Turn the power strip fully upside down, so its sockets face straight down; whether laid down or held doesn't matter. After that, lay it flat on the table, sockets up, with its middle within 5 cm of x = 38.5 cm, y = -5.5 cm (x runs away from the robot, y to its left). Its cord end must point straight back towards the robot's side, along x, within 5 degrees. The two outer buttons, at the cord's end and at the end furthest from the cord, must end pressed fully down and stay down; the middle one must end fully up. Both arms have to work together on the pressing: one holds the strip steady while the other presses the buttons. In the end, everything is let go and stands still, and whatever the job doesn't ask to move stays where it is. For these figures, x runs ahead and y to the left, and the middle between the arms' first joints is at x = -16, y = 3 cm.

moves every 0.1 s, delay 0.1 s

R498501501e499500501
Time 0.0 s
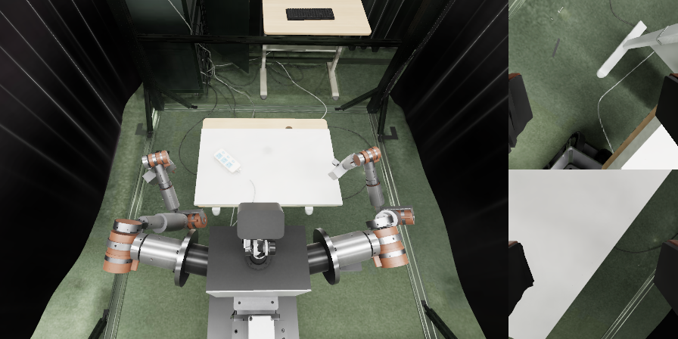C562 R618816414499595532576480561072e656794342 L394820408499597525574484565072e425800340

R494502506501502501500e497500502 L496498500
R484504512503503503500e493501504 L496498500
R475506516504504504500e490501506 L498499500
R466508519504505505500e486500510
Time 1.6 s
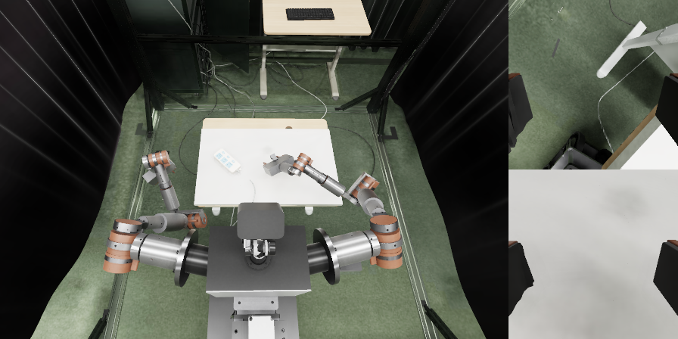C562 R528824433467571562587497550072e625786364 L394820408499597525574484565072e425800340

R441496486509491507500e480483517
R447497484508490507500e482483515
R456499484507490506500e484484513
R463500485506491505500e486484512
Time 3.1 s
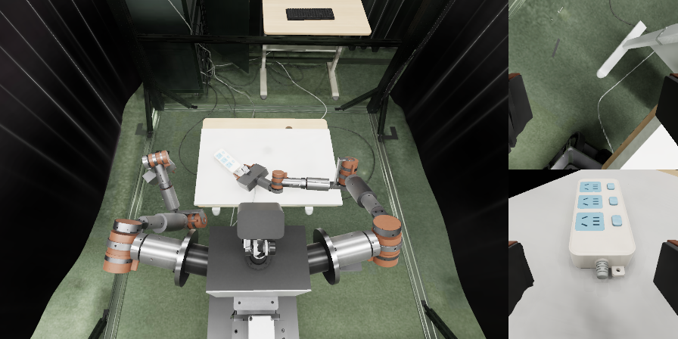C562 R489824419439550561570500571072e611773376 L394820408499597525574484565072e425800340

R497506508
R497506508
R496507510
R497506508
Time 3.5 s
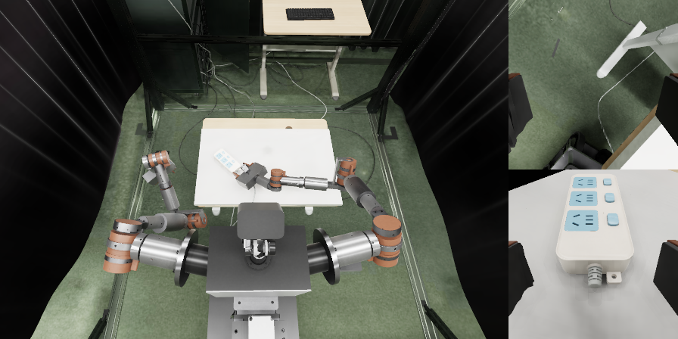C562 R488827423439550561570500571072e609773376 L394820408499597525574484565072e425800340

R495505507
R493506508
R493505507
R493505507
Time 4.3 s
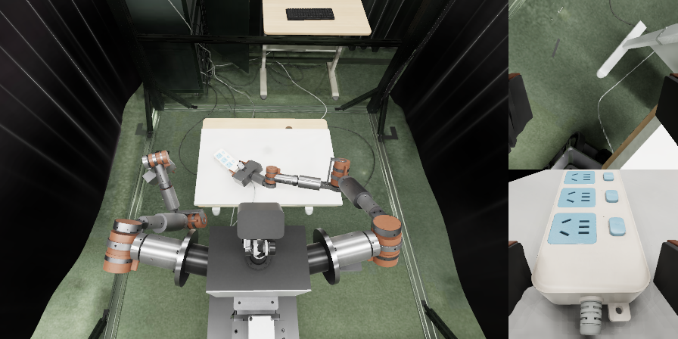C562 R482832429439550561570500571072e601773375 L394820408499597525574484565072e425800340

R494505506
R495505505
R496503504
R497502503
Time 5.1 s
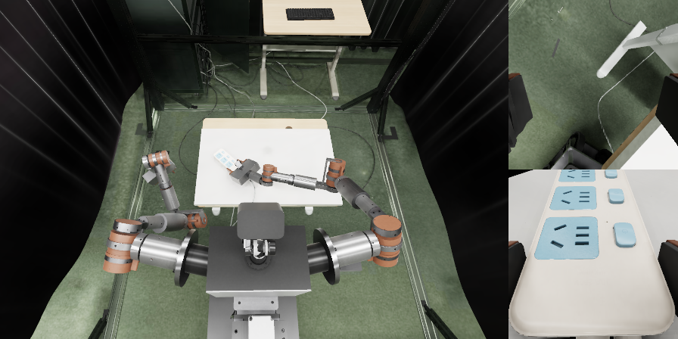C562 R479835432439550561570500571071e597772374 L394820408499597525574484565072e425800340

R500500500500500500480
R500495500
R500490500
R500480501
R500472501
R500463501
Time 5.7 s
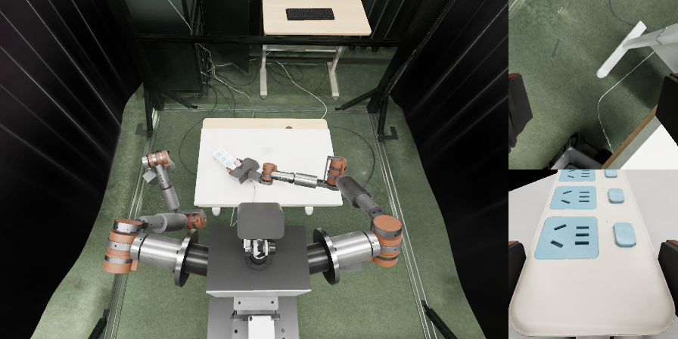C562 R479829432439551561571500571071e597770376 L394820408499597525574484565072e425800340

R500455501
R500473501
R500493502
hold
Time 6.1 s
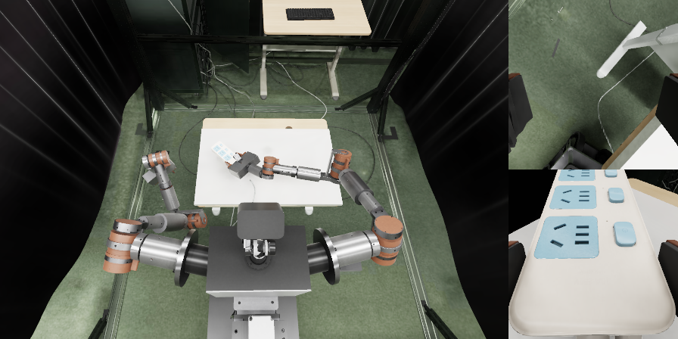C562 R478815432439550561570500571071e599763380 L394820408499597525574484565072e425800340

hold
hold
hold
R502501501503499498490e499499500
R506503505509497491490e498496502
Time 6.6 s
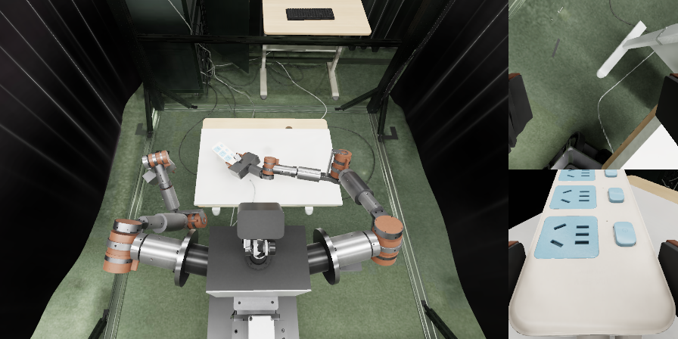C562 R479816432439551561570499571071e599763381 L394820408499597525574484565072e425800340

R512506511517495483490e496491504
R519504518526492476490e495486506
R523498524533490469490e494482507
R525487530540489464490e492479507
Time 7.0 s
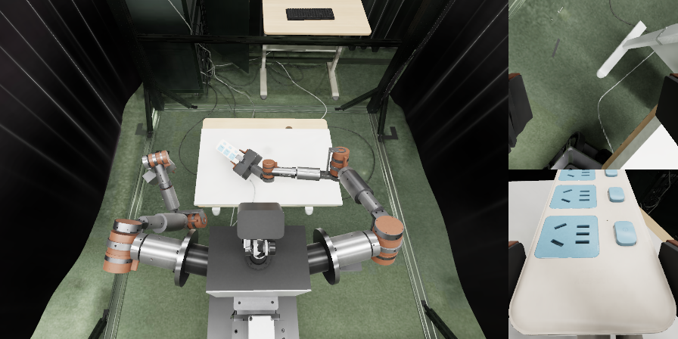C562 R486818439447546571556456570071e598758382 L394820408499597525574484565072e425800340

R524473534545489461490e492476508
R521457535549489460490e491473508
R514442530552489460490e491470508
R507430521555491461490e490469507
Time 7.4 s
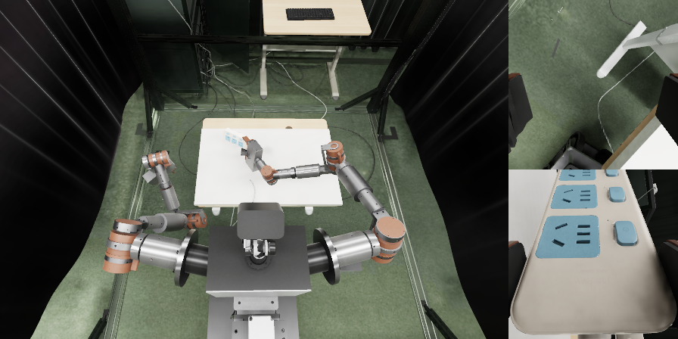C562 R496803454453517587501402520071e595748386 L394820408499597525574484565072e425800340

R498422510556492464490e490469505
R491423497554493468490e491469504
R487428485552493472490e491469503
R485434476549493476490e491470502
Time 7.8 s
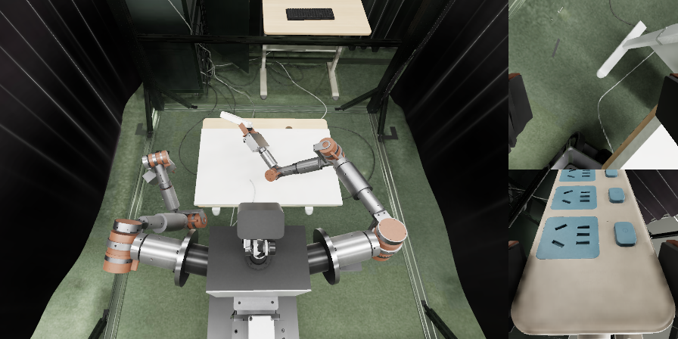C562 R495770456441472576456433440071e591735388 L394820408499597525574484565072e425800340

R486449472542494481490e493475501
R488461473534495487490e494480500
R491473477525496491490e495485500
R495487486514498495490e497491500
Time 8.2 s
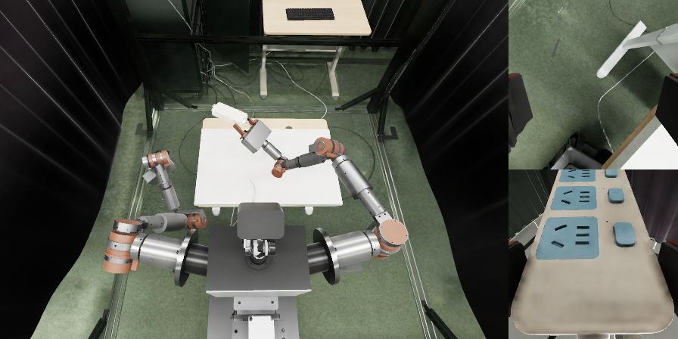C562 R489749445426452546452491413071e588725388 L394820408499597525574484565072e425800340

R499496496505499498490e499497500
hold
hold
hold
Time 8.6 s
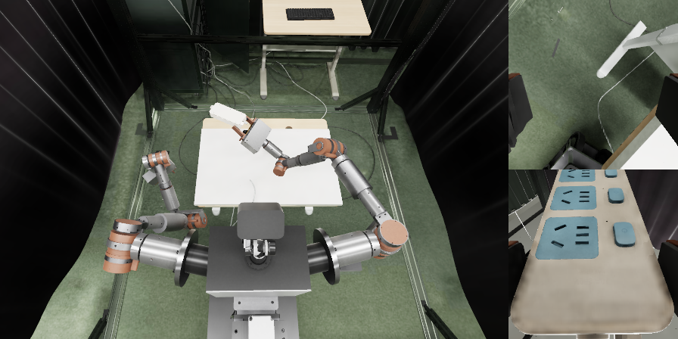C562 R489747443423451541453501412071e587723388 L394820408499597525574484565072e425800340

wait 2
R500501500498500501490e500502500
R501507499493499504490e501507500
R504515499486499508490e502514500
R505523498479498512490e503521499
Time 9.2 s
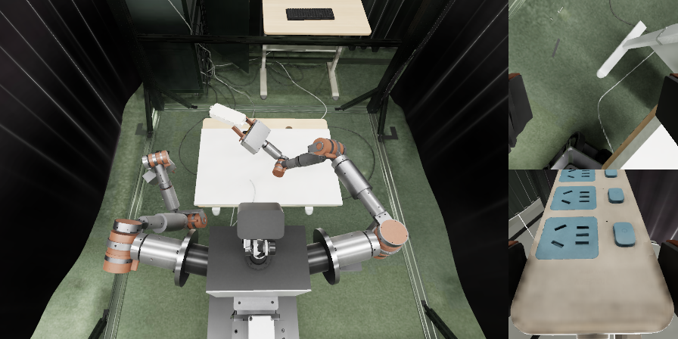C562 R488748442425450543454492411071e587725388 L394820408499597525574484565072e425800340

R506530496474498516490e504528498
R508536495470498520490e504534496
R510541494466498524490e505538495
R512544493463499527490e507541492
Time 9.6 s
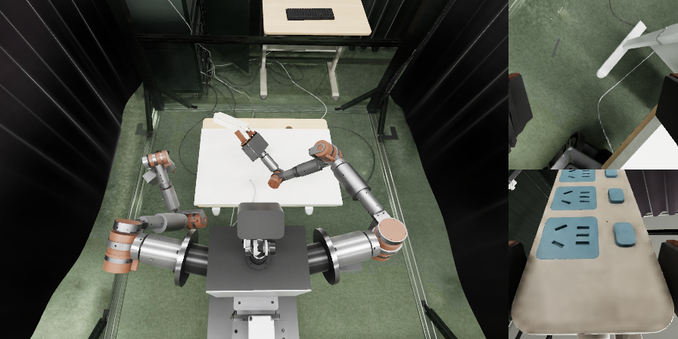C562 R492761441436454562466446423071e589738387 L394820408499597525574484565072e425800340

R514548491461500530490e508542490
R516550489461501533490e508544487
R517551488461503535490e509545484
R519552486462506536490e509544481
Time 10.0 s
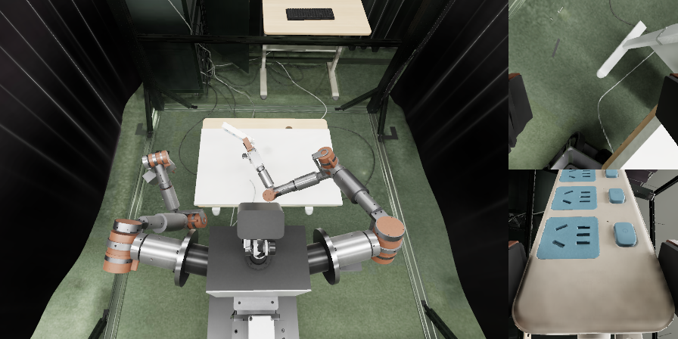C562 R498781437455472585504405470071e592755382 L394820408499597525574484565072e425800340

R520551484464508537490e509543479
R521550484466510538490e510541477
R523548483468512537490e510539476
R523545482470514536490e510536475
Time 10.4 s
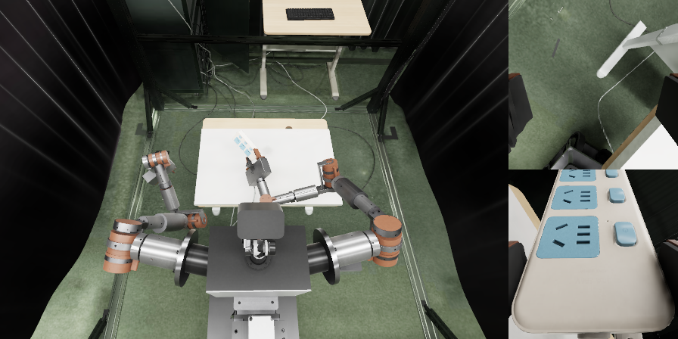C562 R507802430476502597557419516071e596773373 L394820408499597525574484565072e425800340

R523541483473516534490e509533475
R522537483476517531490e508529475
R522533484480517527490e508525476
R520529486483516524490e508522478
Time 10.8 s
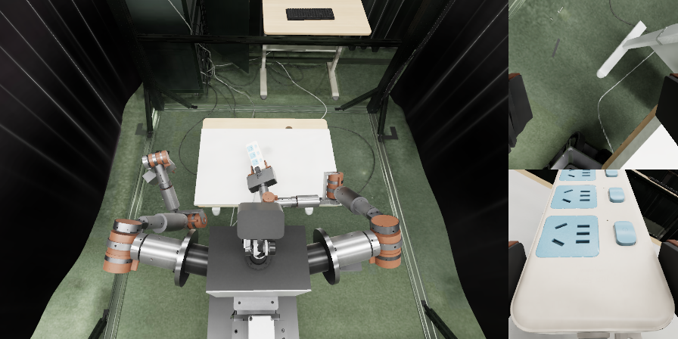C562 R516818423491532594592466520071e599786363 L394820408499597525574484565072e425800340

R517524488486514520490e507518481
R514519490490512516490e506513485
R511514493493509511490e504509489
R506507496496505506490e503505494
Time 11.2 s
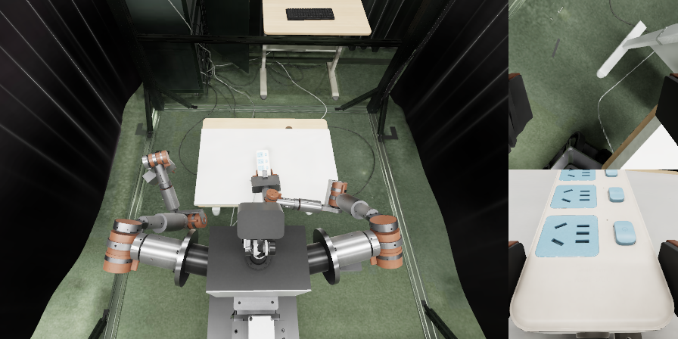C562 R523828419498548588600496504071e602793356 L394820408499597525574484565072e425800340

R502502498498501502490e501502498
hold
hold
hold
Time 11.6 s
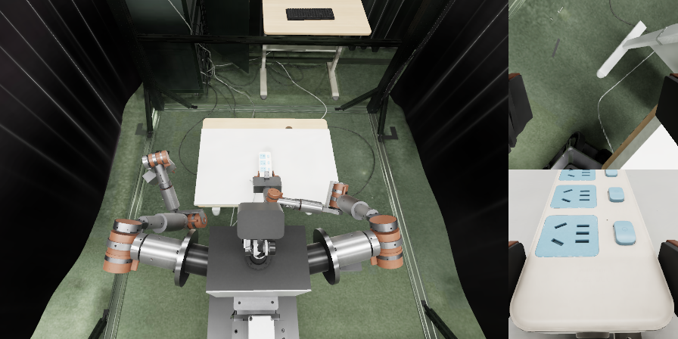C562 R525829418500551586600499501071e603794355 L394820408499597525574484565072e425800340

hold
R500502500
R500505500
R500506500
R500505500
R500504500
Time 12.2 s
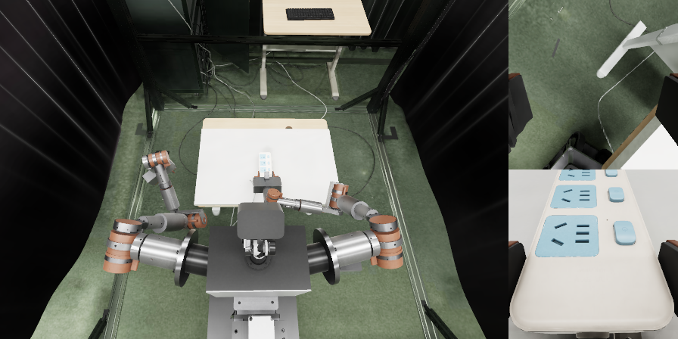C562 R525831418500551586600499501071e603795354 L394820408499597525574484565072e425800340

R500503500
R500502500
R500503500
R500503500
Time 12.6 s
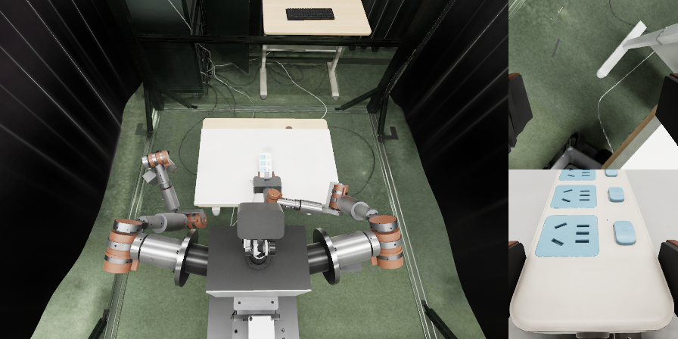C562 R525832418500551586600499501071e603795354 L394820408499597525574484565072e425800340

R500503500
R500502500
R500502500
R500503500
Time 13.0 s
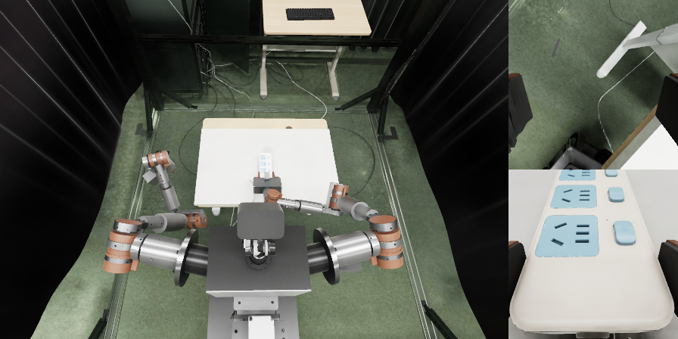C562 R526833419500551586600499501071e603795353 L394820408499597525574484565072e425800340

R500502500
R500502500
R500502500
R500502500
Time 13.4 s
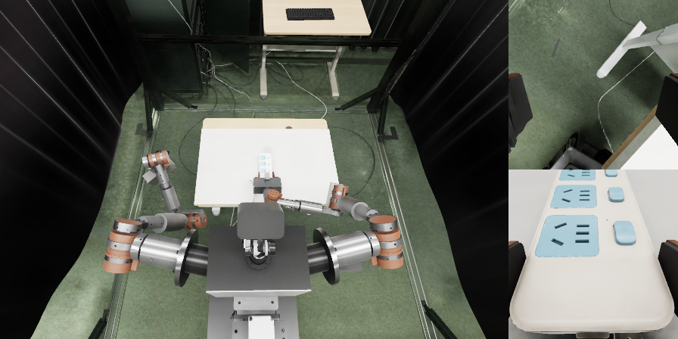C562 R526834419500551586600499501071e603795353 L394820408499597525574484565072e425800340

R500503500
R500503500
R500502499
hold
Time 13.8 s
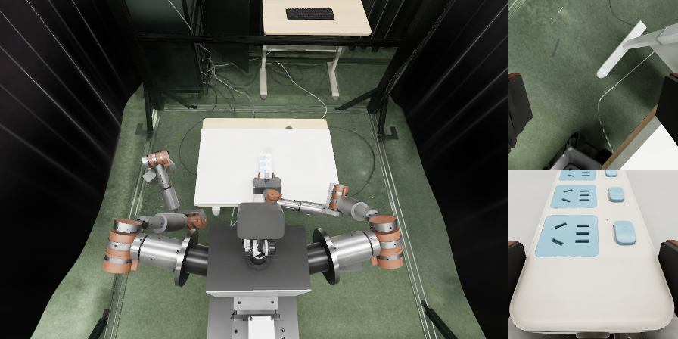C562 R526835419500550586600499501071e603795353 L394820408499597525574484565072e425800340

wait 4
L503499504501502500500e500500501
L512497516503508500500e499498504
L524493532506517500500e498496509
L539489545508524501500e497494513
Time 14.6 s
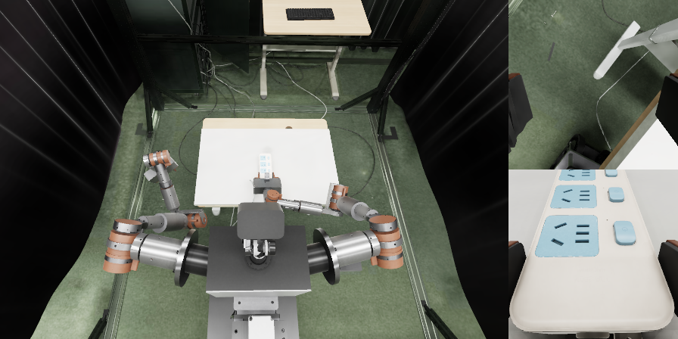C562 R526835419500550586600499501071e603795353 L397819413502596529580481557072e425800341

L554485552510530501500e497492516
L570482556513536501500e497491518
L584480553514540500500e496489520
L596479545514543500500e496486523
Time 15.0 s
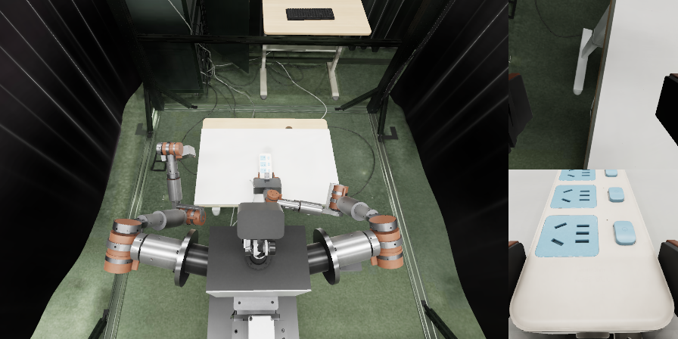C562 R526835419500550586600499501071e603795353 L424812436519589541597476508072e424796349

L605479534515544500500e496484525
L610483520514544500500e496483525
L609489504512543499500e496481525
L601494492511540499500e496479525
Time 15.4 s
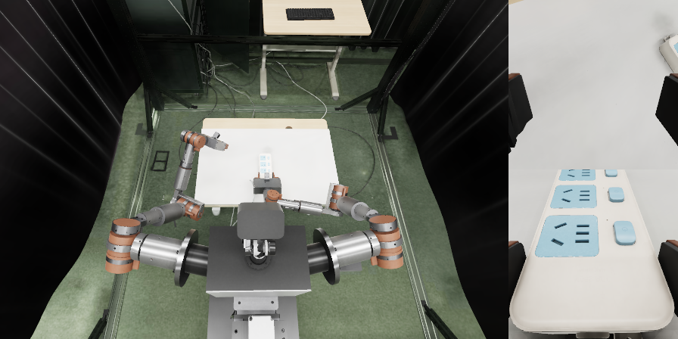C562 R526835419500550586600499501071e603795353 L471804448547580537579481441072e422789359

L594501482510538498500e497479524
L581508475508534498500e497478523
L566513473506529498500e497477522
L552517474504525498500e498478519
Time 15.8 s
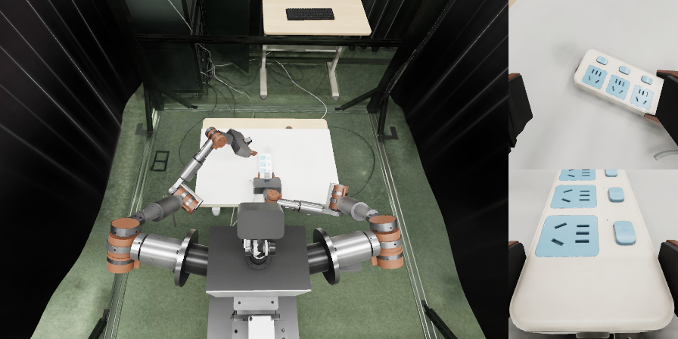C562 R526835419500550586600499501071e603795353 L510805440566573517535490407072e420780369

L538521480504519498500e498478518
L527522486504515498500e497480516
L517522491502511499500e499481513
L509520498503507500500e499482512
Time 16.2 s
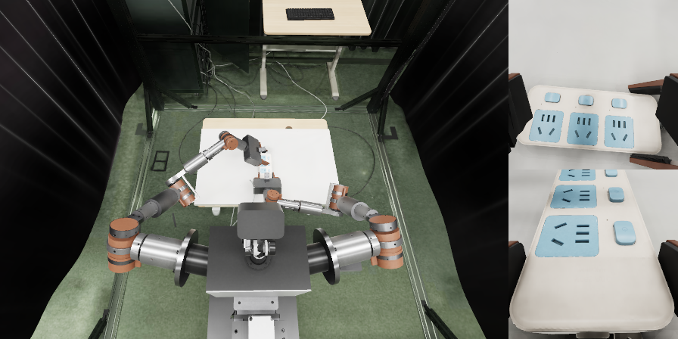C562 R526835419500550586600499501071e603795353 L526814431571570502507495400072e419772376

L503517502503505500500e499486509
L500515504503503500500e500488507
L499510505e500491505
L498506503501501501500e501494503
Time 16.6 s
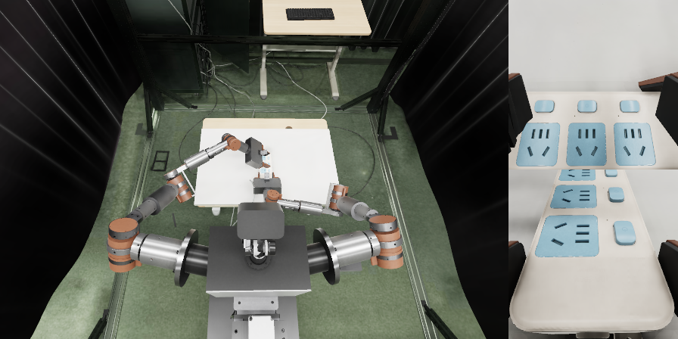C562 R526835419500550586600499501071e603795353 L528821432572570500501499400072e419766380

L500502501e502497501
L500500500
hold
hold
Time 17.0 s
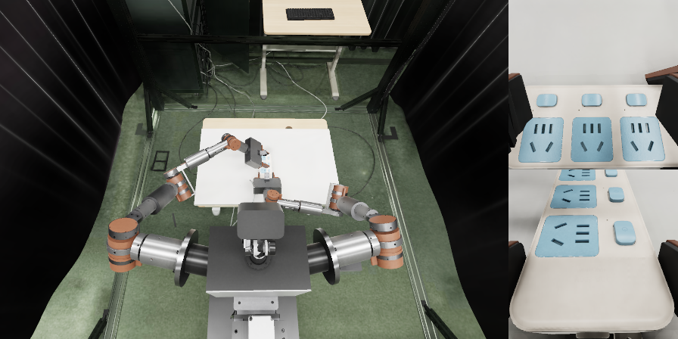C562 R526835419500550586600499501071e603795353 L528822433571570500500500400072e419765380

hold
L504502501
L507505501
L508505500
L506503499500499500500
L506504499
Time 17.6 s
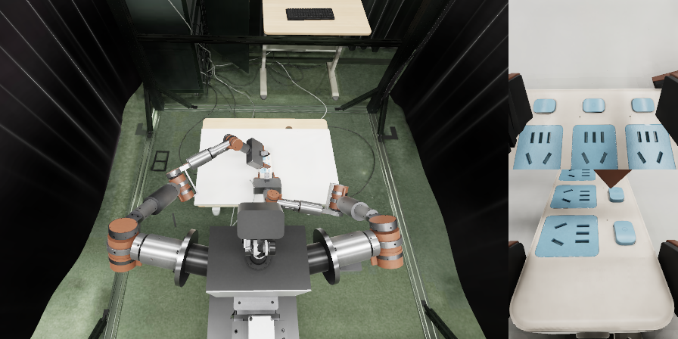C562 R526835419500550586600499501071e603795353 L530824434571571501501500400072e422764380

L507506500
L507504499
L504506499
L504507500
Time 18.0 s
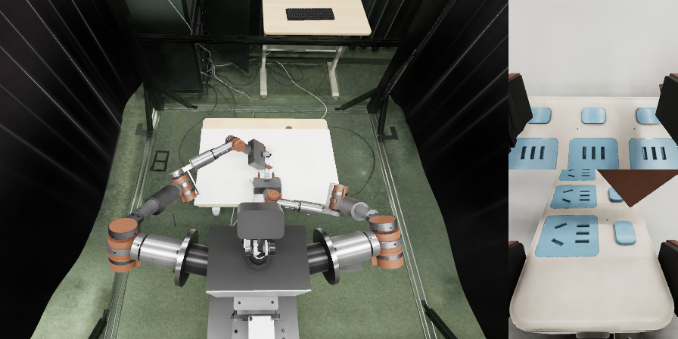C562 R526835419500550586600499501071e603795353 L532827433571571501501500400072e425764379

L503507500
L502504500
L502503500
L502504500
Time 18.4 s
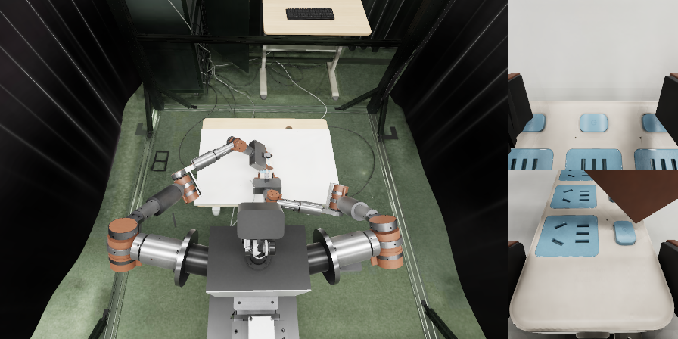C562 R526835419500550586600499501071e603795353 L533829433571571501501500400072e428764379

L501504500
L500503500
L500503500
L500503500
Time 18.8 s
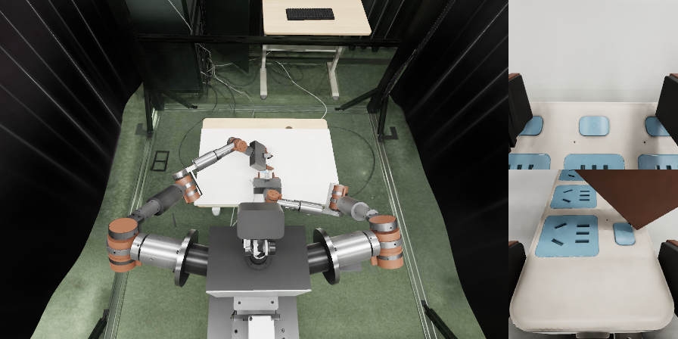C562 R526835419500550586600500500071e603795353 L534830434571570501501500400072e429763378

L500503500
L500504500
L500504500
L500503500
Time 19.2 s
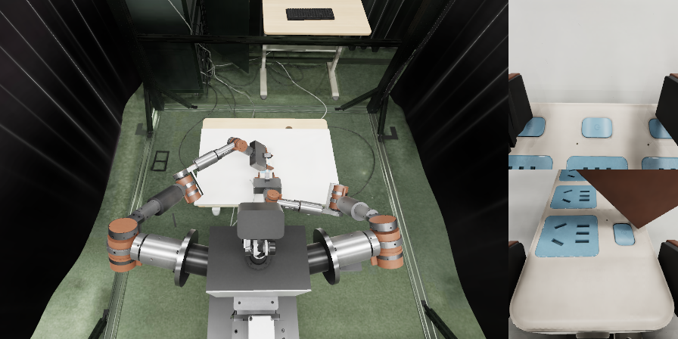C562 R526835419500550586600500500071e603795353 L534830434571570501502500400072e430763378

L500500500
L500500500
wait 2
L499500500
hold
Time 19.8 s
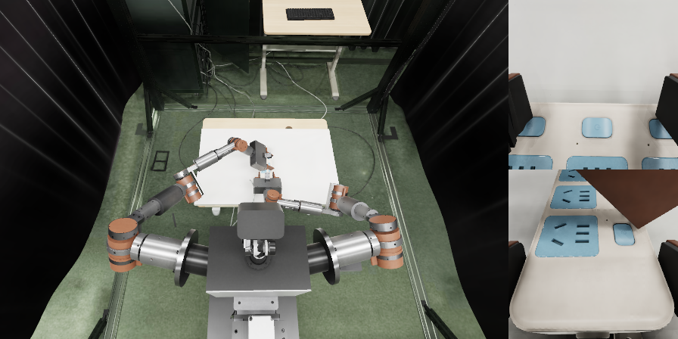C562 R526835419500550586600500500071e603795353 L534830434571570501502500400072e430763378

hold
hold
L500502499498500500500
L500502499496500500500
hold
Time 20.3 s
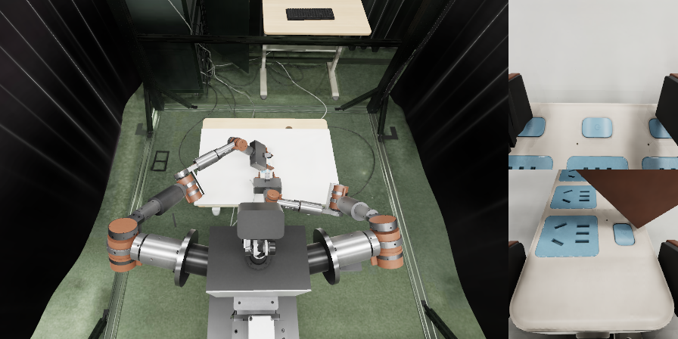C562 R526835419500550587600500500071e603795353 L534830434572570500501499400072e431762378

hold
L498496500
L497490500
L498490501
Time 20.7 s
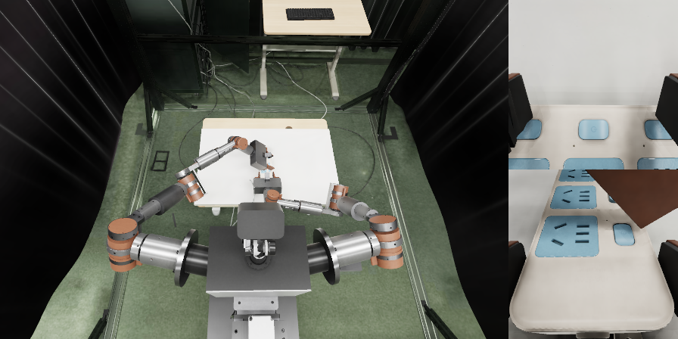C562 R526835419500550587600498501071e603795353 L534830434571570499502497400072e431761378

R500501500500501501514 L496490501
L495488500e484499506
L494488500
L495491501
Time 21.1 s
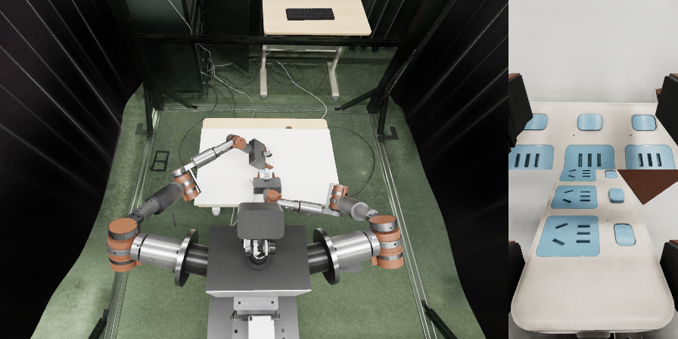C562 R525835419500550586600499501074e603796353 L533826433571570498502496400072e427761380

L496491501
L494489500
L493488500
L493489501
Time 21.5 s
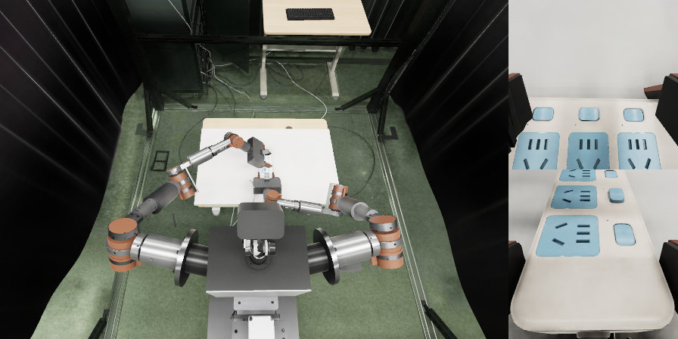C562 R526835419500550586600499501073e603796353 L530821433571570498502496400072e422761381

R500498500 L494489501
R500495500 L494488501
R500495500 L494488501
R500496500 L494490501e493504499
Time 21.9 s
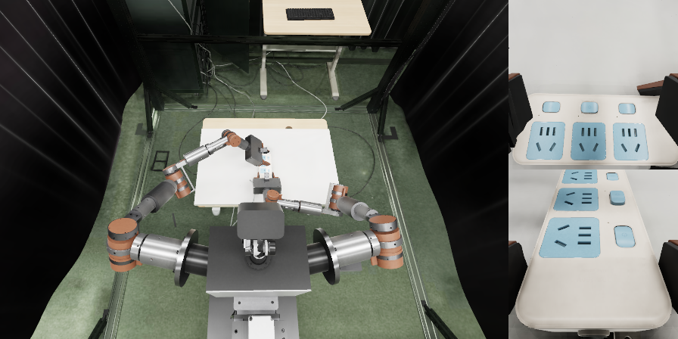C562 R525834418499550587600500501073e603795353 L528816433571570498502496400072e418761383

R500491498 L491485500e490504500
R500485498 L490479500
R500479498 L489477501
R499476497 L488478500
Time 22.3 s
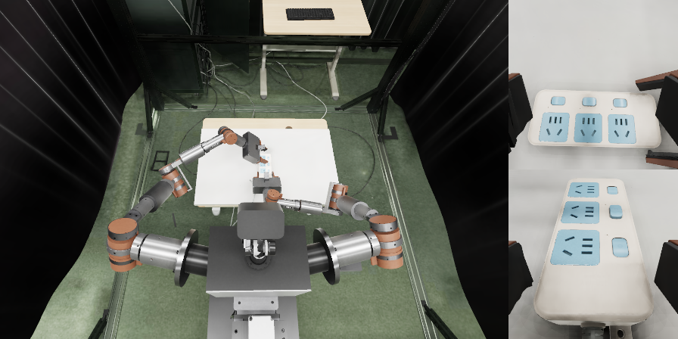C562 R524829417499550586600499501073e603794354 L524809433571571498501496400072e414760384

R500470496 L488477501
R500465495 L488477501
R499479498 L493487501
R499495500 L498497501
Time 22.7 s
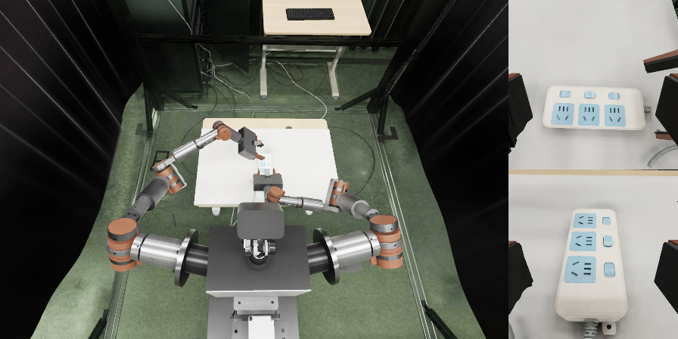C562 R525817416499550587600499501073e602792357 L519800433571570498501496400072e408758385

hold
hold
hold
hold
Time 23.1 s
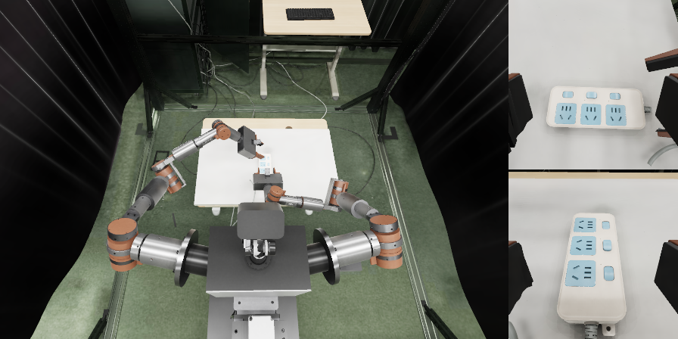C562 R525816416499550587600500501073e602792358 L519799434571570499501497400072e408757386

hold
hold
hold
hold
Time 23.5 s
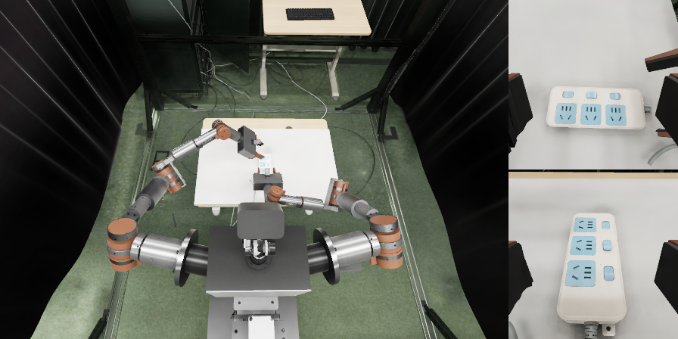C562 R525816416499550587600500501073e602792358 L519799434571570499501497400072e408757386

hold
hold
hold
hold
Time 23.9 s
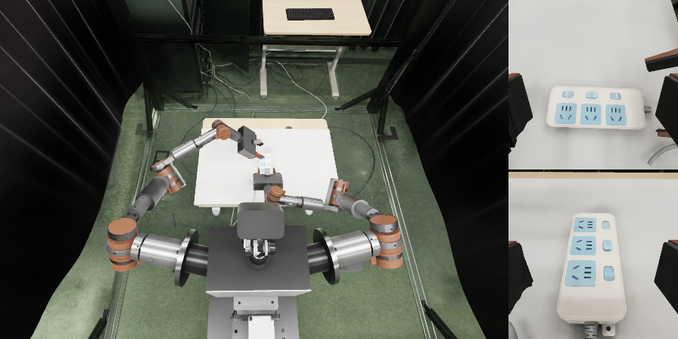C562 R525816416499550587600500501073e602792358 L519799434571570499501497400072e408757386

done
